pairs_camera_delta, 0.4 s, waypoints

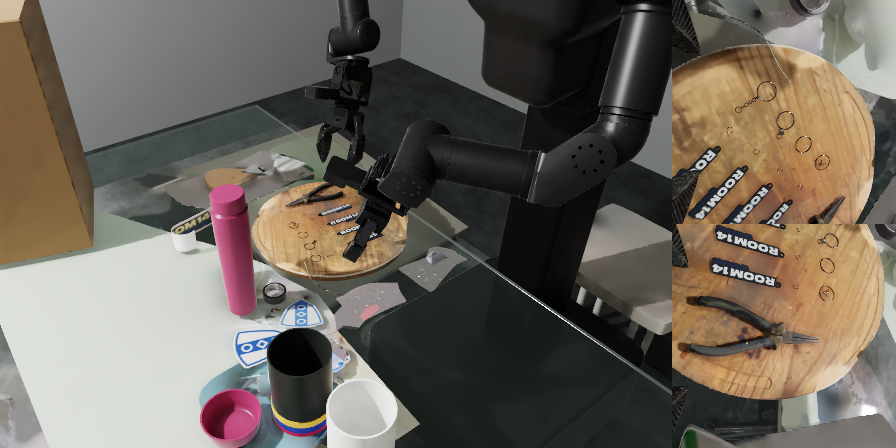R -5 -130 1526, -20 96 19, -62 -28 74, 95. L 29 42 1289, -35 51 79, 30 -74 61, 95. Camera 872, -1 -80 -60

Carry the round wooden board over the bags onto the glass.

R: position x=+0 y=+0 z=+0 | L: position x=+6 y=+6 z=-1 rotation rx=-1.0 ry=+1.8 rz=+0.0
